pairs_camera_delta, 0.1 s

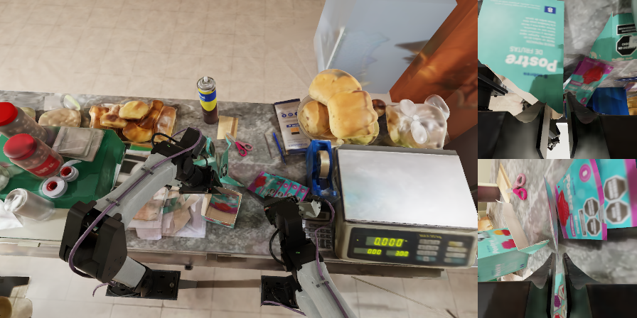R 98 129 851, -2 -52 85, 42 77 48, 8. L -66 95 824, 32 45 83, 12 -89 43, 17. Camera 894, 1 -43 -90

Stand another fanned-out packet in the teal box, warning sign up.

R: position x=-8 y=-10 z=-12 rotation rx=+0.9 ry=-2.5 rz=+0.7 grip=-8 | L: position x=+0 y=+0 z=+0 rotation rx=+0.0 ry=-0.1 rz=-0.1 grip=-1
